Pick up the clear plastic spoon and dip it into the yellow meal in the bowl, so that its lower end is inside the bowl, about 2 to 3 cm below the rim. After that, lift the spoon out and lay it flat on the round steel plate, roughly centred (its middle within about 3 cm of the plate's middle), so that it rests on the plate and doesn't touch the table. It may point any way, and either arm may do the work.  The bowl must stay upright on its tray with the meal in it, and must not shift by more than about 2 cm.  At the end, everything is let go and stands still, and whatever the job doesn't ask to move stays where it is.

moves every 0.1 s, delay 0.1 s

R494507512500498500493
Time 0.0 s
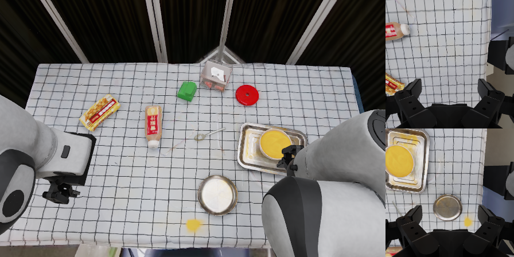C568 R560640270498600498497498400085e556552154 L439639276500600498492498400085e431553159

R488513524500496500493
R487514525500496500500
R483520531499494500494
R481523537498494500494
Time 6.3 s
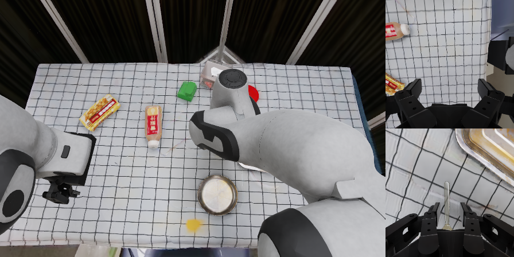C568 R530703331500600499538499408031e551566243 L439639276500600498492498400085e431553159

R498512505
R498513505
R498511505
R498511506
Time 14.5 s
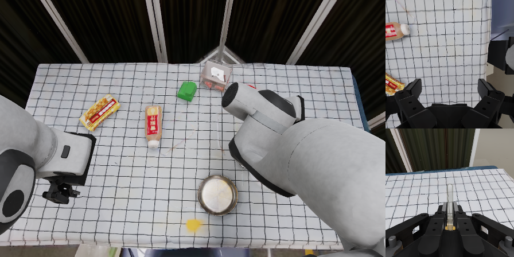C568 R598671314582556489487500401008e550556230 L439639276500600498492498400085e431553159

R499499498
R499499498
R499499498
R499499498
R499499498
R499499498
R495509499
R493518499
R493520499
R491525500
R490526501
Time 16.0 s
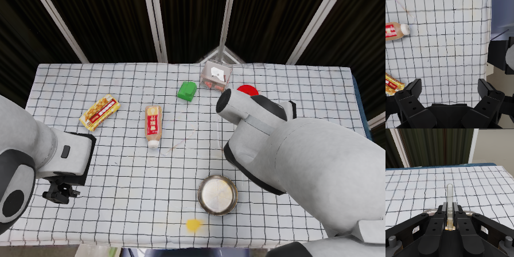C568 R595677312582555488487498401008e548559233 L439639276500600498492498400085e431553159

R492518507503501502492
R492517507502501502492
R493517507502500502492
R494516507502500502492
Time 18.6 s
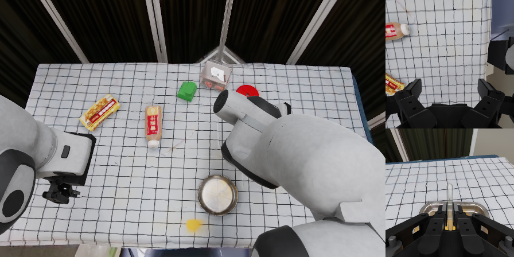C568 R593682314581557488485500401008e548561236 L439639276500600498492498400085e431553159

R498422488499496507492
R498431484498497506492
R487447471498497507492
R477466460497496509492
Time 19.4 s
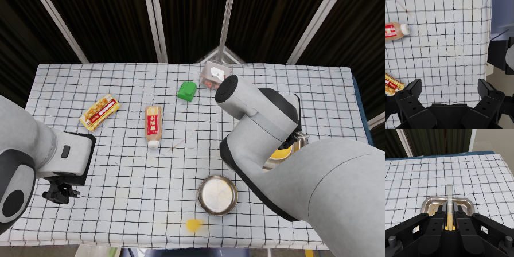C568 R583664309571570493489500401008e553550218 L439639276500600498492498400085e431553159

R468498460497494513492
R474496464498494510492
R473496463498494510492
R471497462498494511492
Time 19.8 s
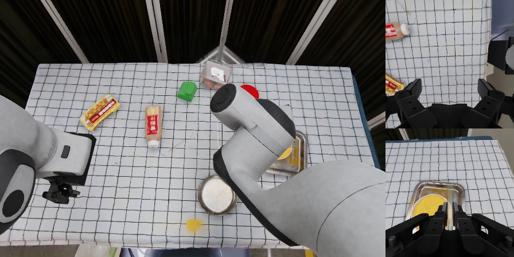C568 R574667303563577494492499400008e554548211 L439639276500600498492498400085e431553159

R467499460498493513492
R474497465498493510492
R474499464499493510492
R472501462499493511492
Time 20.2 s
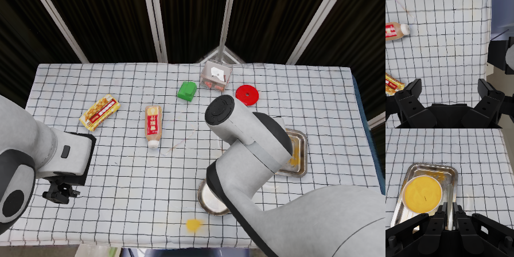C568 R563669295553585496496498400008e555546204 L439639276500600498492498400085e431553159

R468505460498493513492
R475502465498493510492
R476506466498493511492
R475512466499493512492
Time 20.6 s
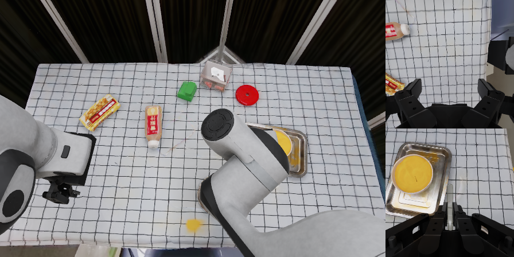C568 R554673289544590498499498400008e556545200 L439639276500600498492498400085e431553159

R472517464499492513492
R479514467499493510492
R481518469498493510492
R482523471499492511492
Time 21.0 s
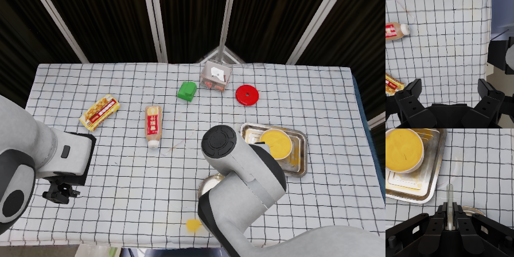C568 R545680283532595500502499400008e557545198 L439639276500600498492498400085e431553159

R480529471499492513492
R486525475498493510492
R489530477497493510492
R490532482498492510492
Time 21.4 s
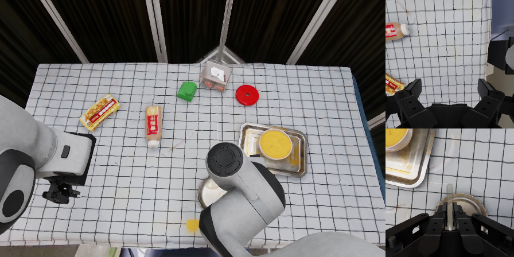C568 R539688278521598502506501400008e556545200 L439639276500600498492498400085e431553159

R491533484498492510492
R495527485498493507492
R497524486497494504492
R497520488498494502492
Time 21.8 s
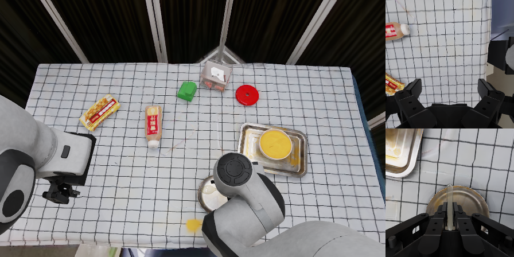C568 R537697276512599502508501400008e554546206 L439639276500600498492498400085e431553159

R497518489498494501492
R498515490498495501492
R499512490498495500492
R499510491498495500492
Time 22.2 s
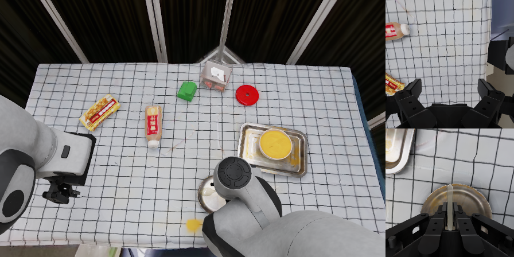C568 R536701275511599502509501400008e552548211 L439639276500600498492498400085e431553159

R499509492499495500492
R499508493499495500492
R500507493499495499492
R500506493499496499492
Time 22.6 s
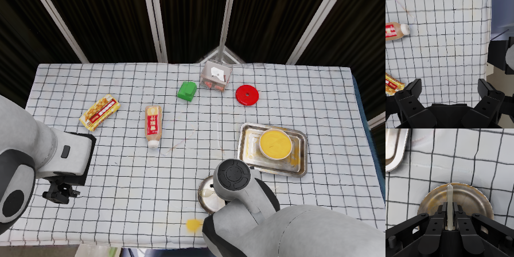C568 R536704274510600502509501400008e551549214 L439639276500600498492498400085e431553159

R501504494499496499492
R501502494499496499492
R501500495499496499492
R500499495499496499492
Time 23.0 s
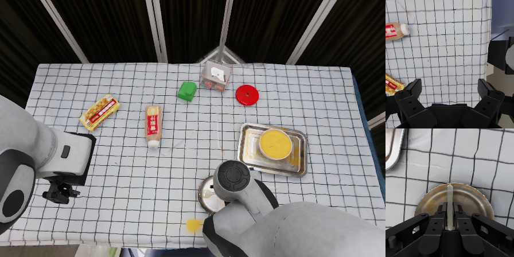C568 R536706274509600501509501400008e550549215 L439639276500600498492498400085e431553159

R500499495499496499492
R500499495499496499492
R501499495499496499492
R502499495499496499492
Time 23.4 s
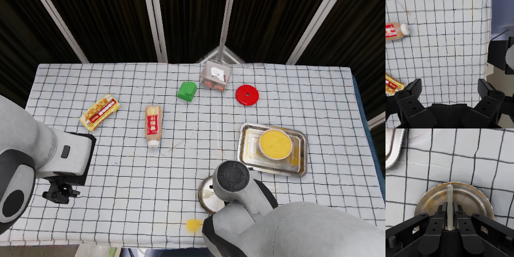C568 R535706274510600502510501400008e550549215 L439639276500600498492498400085e431553159

R503499495499497499492
R503499496
R502498497
R501498498
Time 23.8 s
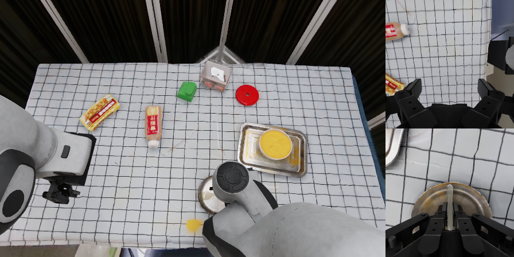C568 R536706273510599501513500401008e550549215 L439639276500600498492498400085e431553159

R501498499
R501498499
R501498499
R501498499
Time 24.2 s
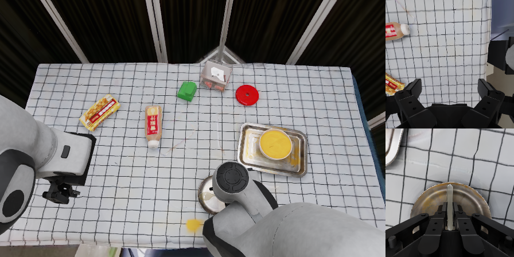C568 R536706273510599501513500401008e550549215 L439639276500600498492498400085e431553159

R500498500
R500498500
R500498500
hold
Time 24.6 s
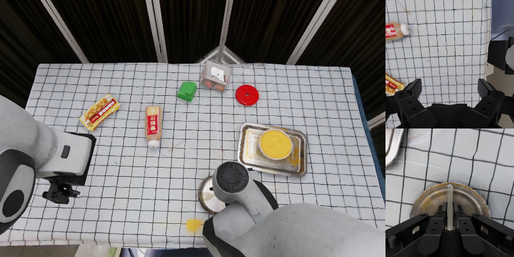C568 R536706273511599501513499401008e550549215 L439639276500600498492498400085e431553159

hold
hold
hold
hold
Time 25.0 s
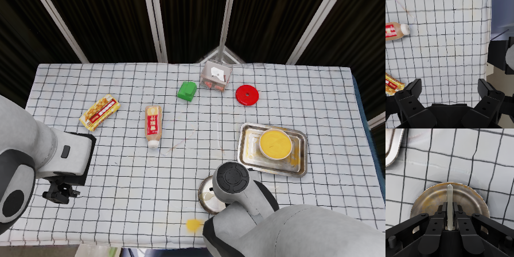C568 R536706273510599501513500401008e550549214 L439639276500600498492498400085e431553159

R500500501500500500518
R500500501500500500518
R500500501500500500517
R500500501500500500509
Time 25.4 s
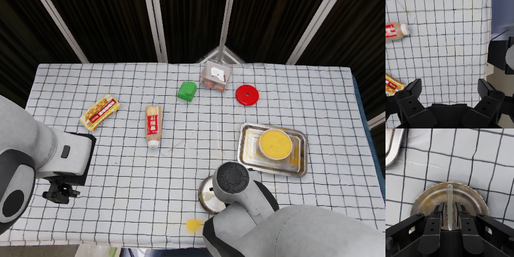C568 R536706273510599501513500401021e550549214 L439639276500600498492498400085e431553159

hold
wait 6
R500491501
R500482501
R499466501500500500523
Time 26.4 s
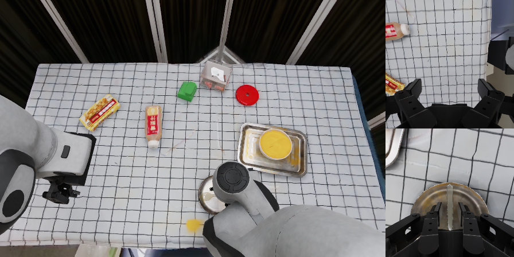C568 R536705273511599501513499401026e551549213 L439639276500600498492498400085e431553159

R498454500500500500523
R497442499501500501537
R496435498501500502529
R496435496501500502539
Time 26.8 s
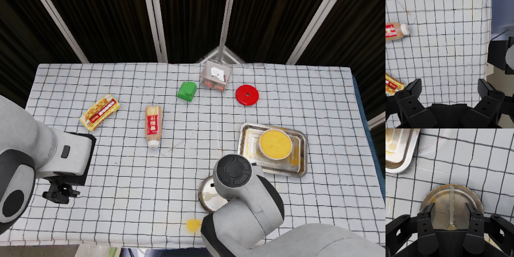C568 R537691274513599501513499401054e557546199 L439639276500600498492498400085e431553159

R496439495500500503531
R495459494500500503523
R494477494500500503515
R493493494499499502506
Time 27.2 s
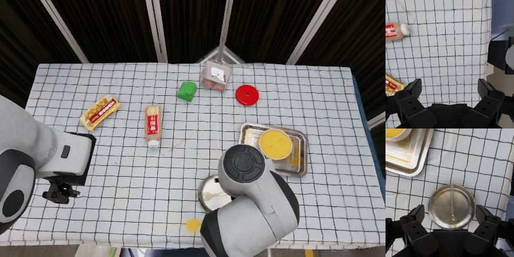C568 R538676274512599502512501401082e563545185 L439639276500600498492498400085e431553159

R493502493
R493506494
R493505494
R494504496
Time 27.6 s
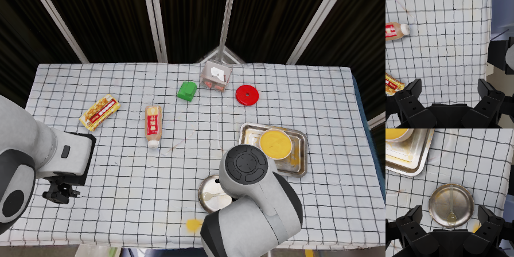C568 R537675273512599502513500401085e565545182 L439639276500600498492498400085e431553159

R495503498
R497502500
R498502501
R499502502
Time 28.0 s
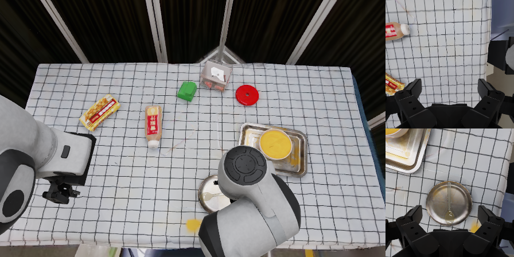C568 R536675272511599501513499401085e564545182 L439639276500600498492498400085e431553159

R499501502
R499500503
R499500503
R499499503
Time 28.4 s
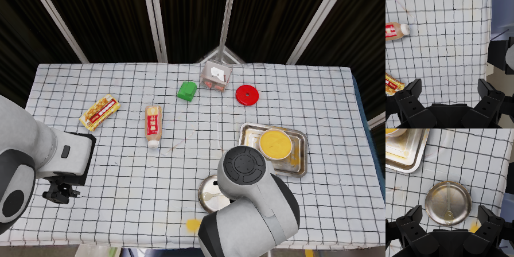C568 R536676272511599501513499401085e564545182 L439639276500600498492498400085e431553159

R499499503
R499500503
R500500502
hold
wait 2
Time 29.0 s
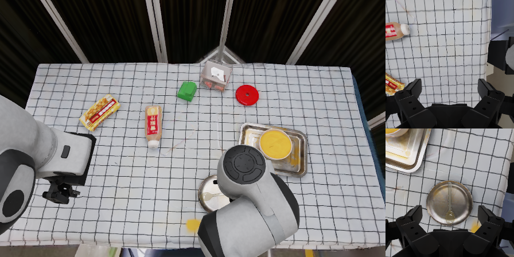C568 R536676273511599501513499401085e564545182 L439639276500600498492498400085e431553159

hold
hold
hold
hold
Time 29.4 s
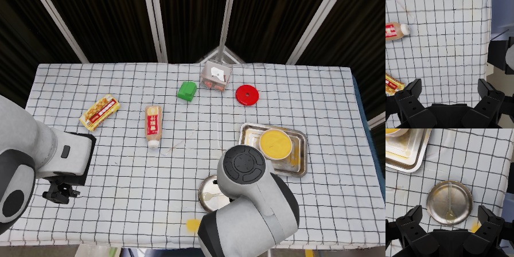C568 R536676273511599501513499401085e564545183 L439639276500600498492498400085e431553159

hold
hold
hold
hold
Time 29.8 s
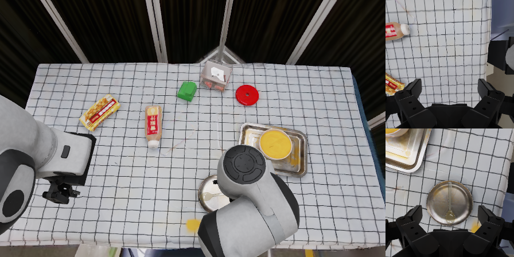C568 R536676273511599501513499401085e564545183 L439639276500600498492498400085e431553159

hold
hold
hold
hold
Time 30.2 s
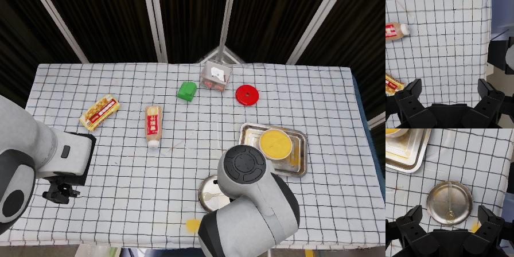C568 R536676273511599501513499401085e564545183 L439639276500600498492498400085e431553159

done
